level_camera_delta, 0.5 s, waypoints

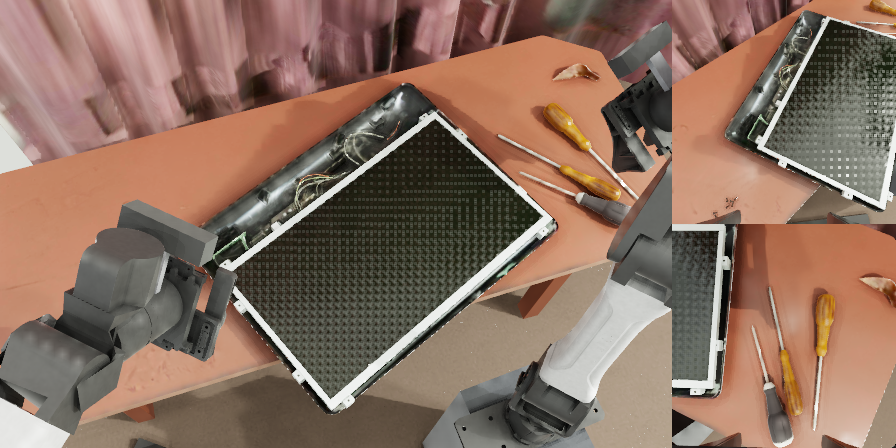R 423 828 515, -30 90 30, 76 4 65, 68. L -166 751 260, 30 72 62, 90 0 -44, 73. Camera 973, 0 90 44, 100 0 0

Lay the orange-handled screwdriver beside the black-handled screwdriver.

R497490503503500500506 L500500500500500500501
